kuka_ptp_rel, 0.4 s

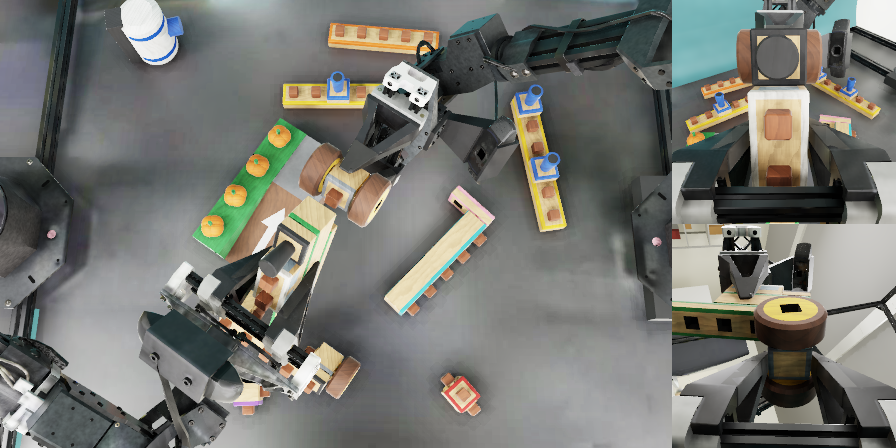R joints -28 32 19 109 106 130, 21 -11 233, -77 49 41, 34 -22 91, 31. L joints -38 16 18 79 87 -126, -69 44 230, 82 -54 -19, -55 -84 1, 31. Camera -167 -22 774, 25 5 -97, 3 -100 -4

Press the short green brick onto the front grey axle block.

R: PTP_REL {A1 0.74, A2 -0.08, A3 -0.28, A4 0.52, A5 -0.37, A6 0.17}
R: GRIP(0.0)
L: PTP_REL {A1 -0.02, A2 -0.01, A3 -0.04, A4 -0.08, A5 -0.03, A6 -0.13}
L: GRIP(0.0)
